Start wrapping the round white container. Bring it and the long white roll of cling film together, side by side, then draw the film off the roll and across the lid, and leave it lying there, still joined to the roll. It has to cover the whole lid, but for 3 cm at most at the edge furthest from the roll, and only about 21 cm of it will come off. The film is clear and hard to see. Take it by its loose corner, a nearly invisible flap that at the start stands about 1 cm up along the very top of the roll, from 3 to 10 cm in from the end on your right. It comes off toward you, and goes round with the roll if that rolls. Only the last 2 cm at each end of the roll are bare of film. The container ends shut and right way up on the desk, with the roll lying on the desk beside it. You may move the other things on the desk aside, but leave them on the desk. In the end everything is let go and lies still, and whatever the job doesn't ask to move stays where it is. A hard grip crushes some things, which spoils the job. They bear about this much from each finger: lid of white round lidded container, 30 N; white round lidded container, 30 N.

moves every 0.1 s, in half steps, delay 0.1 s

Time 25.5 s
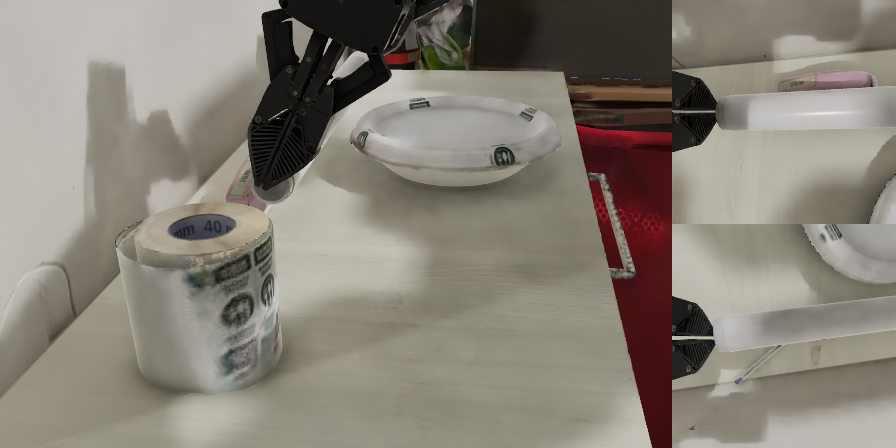C523 R509554507445583495419448527002e618491546 L488553398455589498587544479001e555492332

R504534479 L506532511
R502526479 L506524511
R504518481 L506516511
R504514481 L506512511
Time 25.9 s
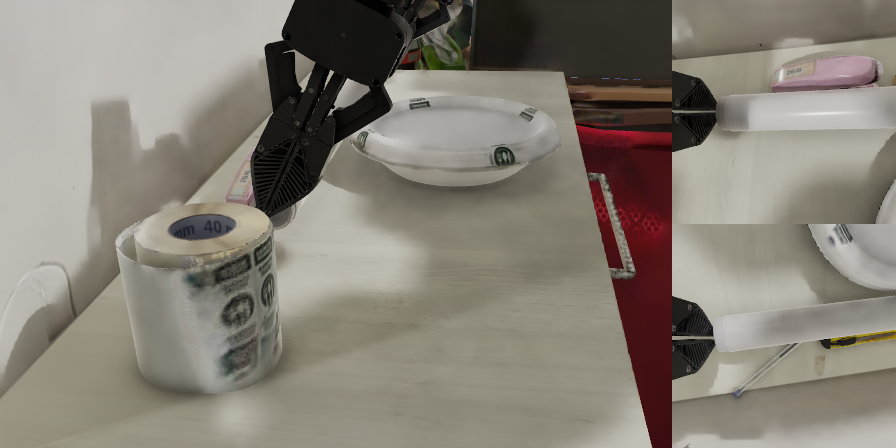C523 R510560507445584495419449528002e618493546 L489559398455589498588543479001e556495332

R504514481 L506512509e508522500
R504514481 L506512509e508522500
R504512481 L508514511
R504508481 L506510511
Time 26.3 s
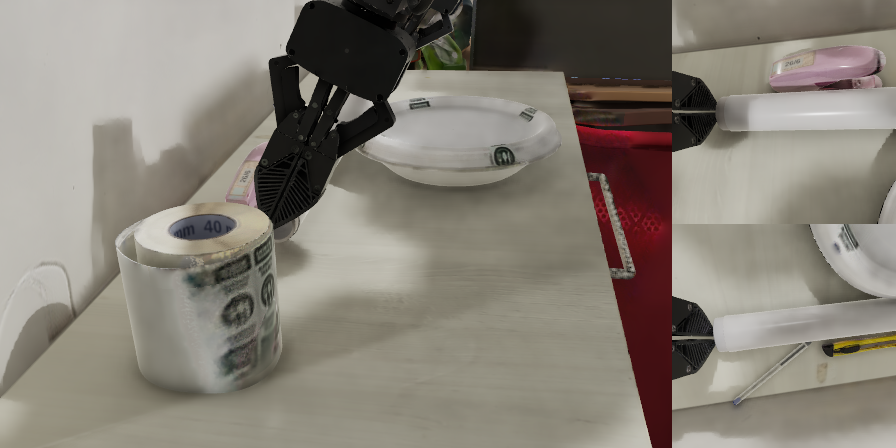C523 R510563506446584495419449527002e619494546 L490562398455589498588543479001e557498332

R502508481 L504506509
R502504479 L504504509
R500500480 L502500510
R500498480 L502498510
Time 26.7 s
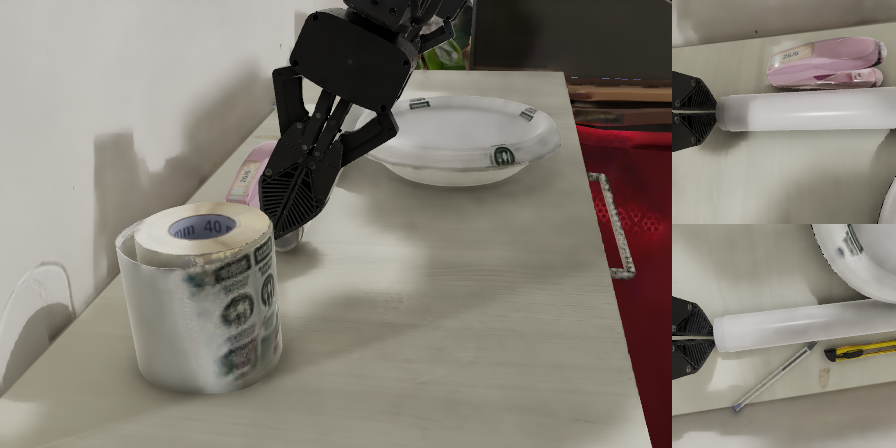C523 R511564507446584495419449527002e619494546 L490563398455589498588543479001e558499332

R500498480 L502498510
R500498480 L502498510
R500498480 L502498510
R500498480 L502498510
R500498480 L502498510
R500498480 L502498510
R500498480 L502498510
R500498480 L502498510
R500498480 L502498510
R500500482 L502500508
R500500482 L502500508
R502500489 L500500500
R503500495 L501500494
R505470497497496484505 L501502496510502488500
R504440499496496470500 L500504500518504476500
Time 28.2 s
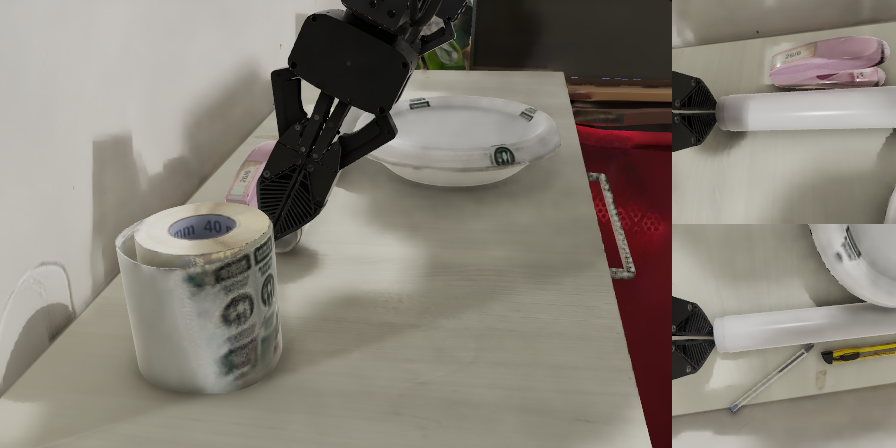C523 R513564506452587493415455526002e618493545 L491563398459591502589541478001e558499330

R485440497499496486500 L493500495511500483500
R479458476499496484500 L495500495511500483500
R491476455497494468500 L500506500516502476500
R476474442496494470500 L490500490518498476500
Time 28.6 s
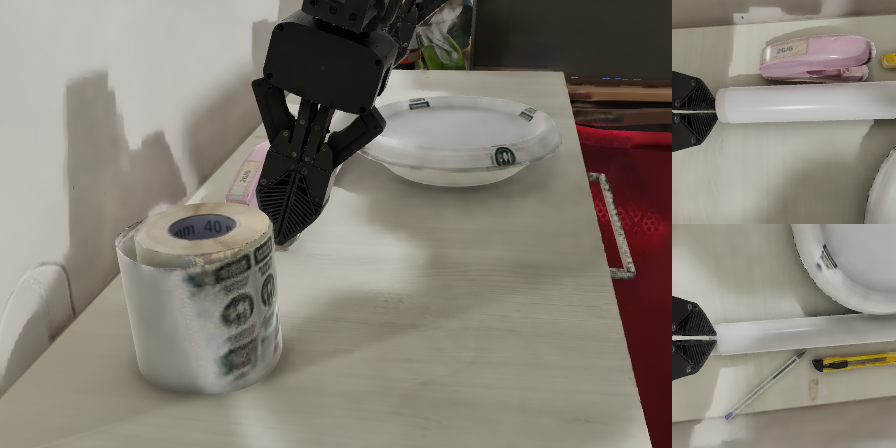C523 R512556501470595489407473523003e608490542 L491564399474596513594528479001e560499328

R475482446497496476500 L491502487514498479500
R481490455500498480500 L492502489511498483500
R485492464499498484500 L494502491509498486500
R486494472499498486500 L497502495508500488500
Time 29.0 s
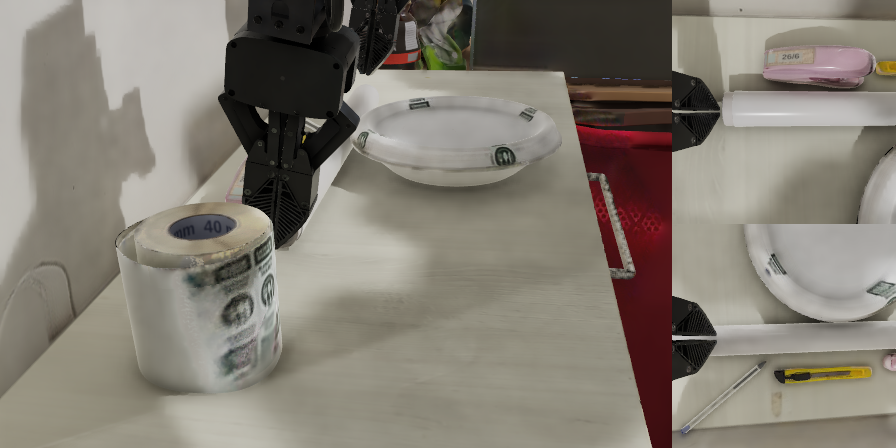C523 R509554490486598486403489520003e594489534 L490564398487597522597517481001e560499328

R492496479500500488500 L497502495506500491500
R492494481500500492500 L497502495505498493500
R493496487499500494500 L497500495503498493500
R496496489499500494500 L500500498503500493500
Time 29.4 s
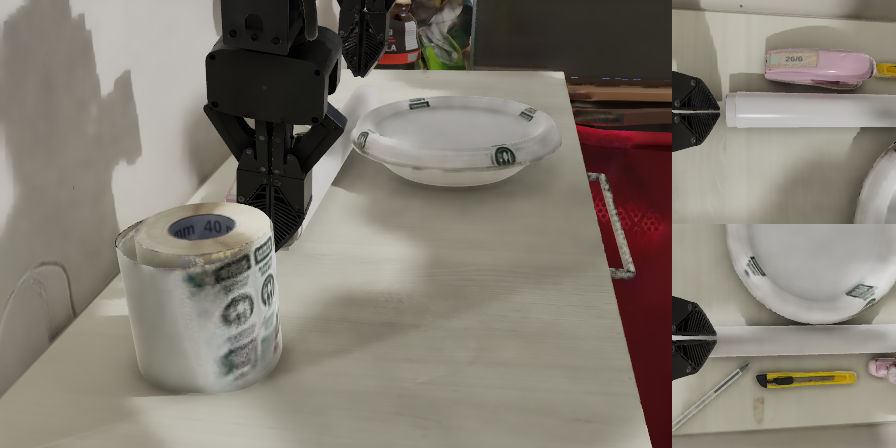C523 R508553486493599486402495519003e588488529 L490565398493597525598512481001e560499328

R498498488498500492500 L498500498
R495498487499500494500 L495498497504500497500
R496498493 L495498497
L495500495509498486500
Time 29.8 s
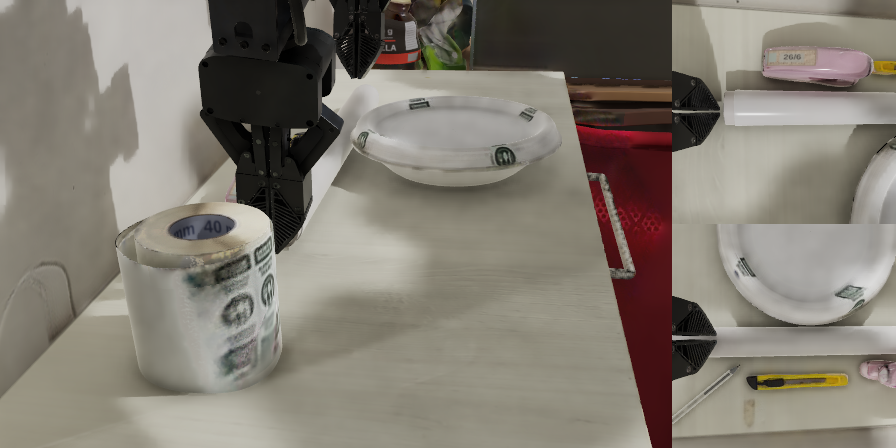C523 R507553484496599485402499519003e586487527 L490565398495596527598510481001e559499329

L498502498515500474500
L490500492509498484500
L491498496
L498496498
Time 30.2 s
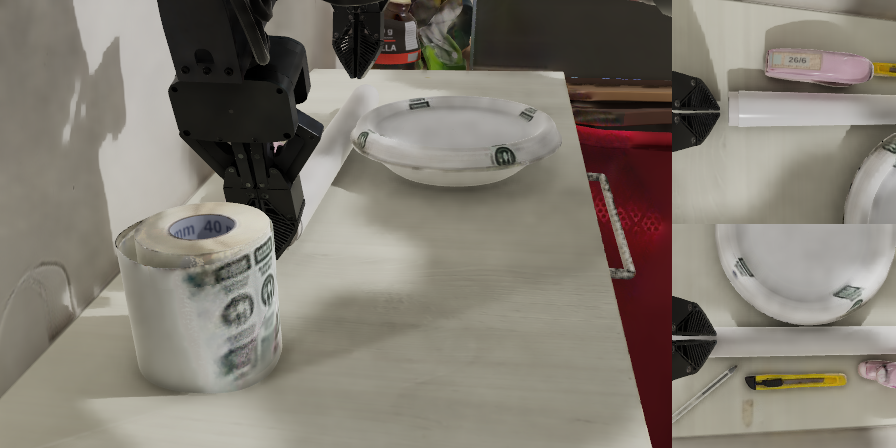C523 R507553484496599485402499519003e585487526 L490566398507594533598500481001e558499331

L498496498
L498496498
L497496496
L497498496
hold
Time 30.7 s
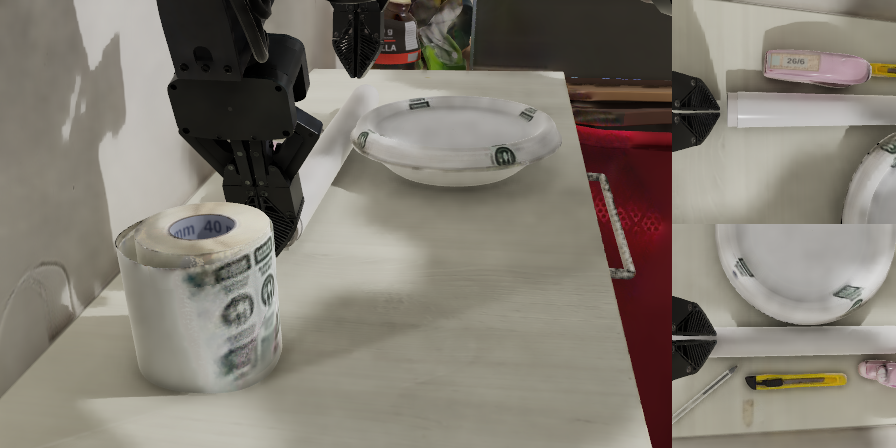C523 R507553484496599485402499519003e585487526 L490565398506594533598500481001e558499331

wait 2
R499504504502498498538 L500500500500500500540
R498506509502498498538 L500500500500500500540
R497508507500500500528 L501500504500500500538
R497508507500500500511 L501502506500500500520
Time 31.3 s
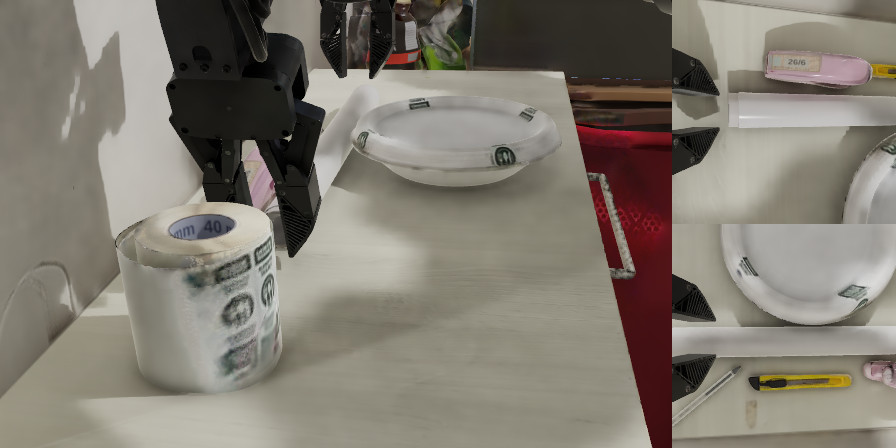C523 R507554485498599486402500519038e585487526 L490565398506594533598500481039e558499331

R497510507 L501504514500500500510
R497508507 L502506518
R501508504 L502508518
R500506502 L501508514
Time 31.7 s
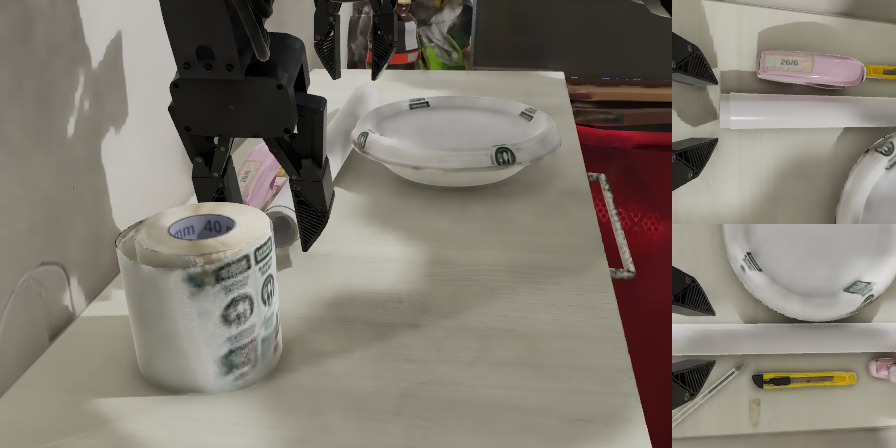C523 R507555486498599486402501519040e585487526 L490566400507594534598500481049e557499333

R500504502 L502508510
R499506504 L502508510
R497508507 L502508512
R499508506 L502508512
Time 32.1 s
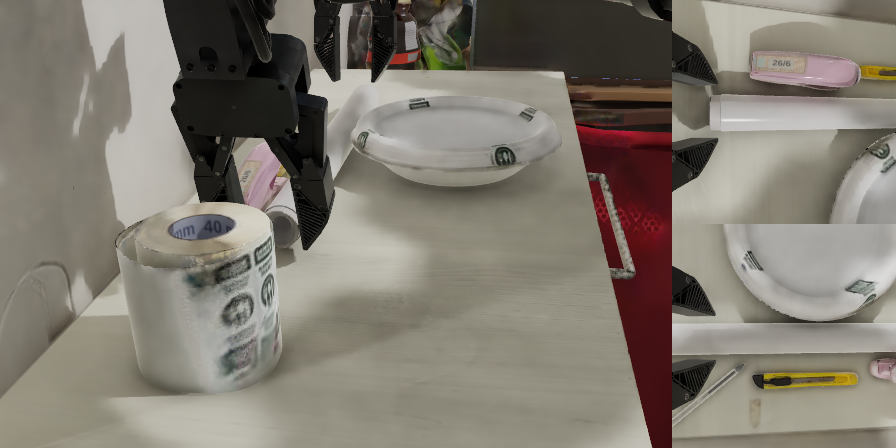C523 R506556487498599486402501519040e585488526 L490566402506594534598500481049e557500334

R501506504 L501508506
R500504502 L500506502
L502506502
L502504502
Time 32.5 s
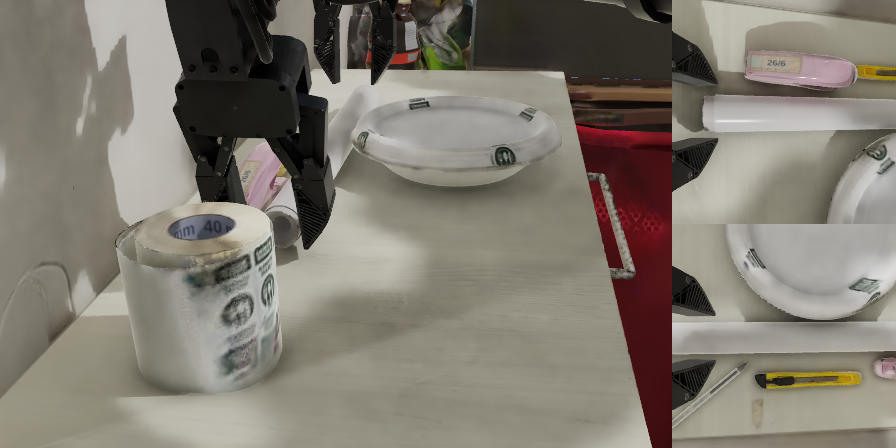C523 R506557487498599486402501519040e586488526 L490567403506594534598500481049e557500334

L502504502
L502504502
hold
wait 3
R500506500 L500500500500500502470
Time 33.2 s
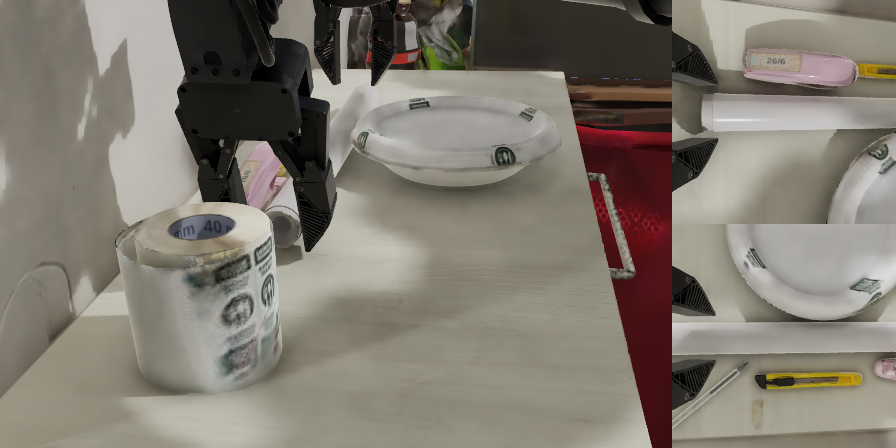C523 R507557487498599486402501519040e586488526 L490567403506594533598500481049e557500334

R500512500 L500500500500500502470
R500512500 L500500498500500500478
R500510500 L497500496500500500486
R500512498 L498500498500500500486
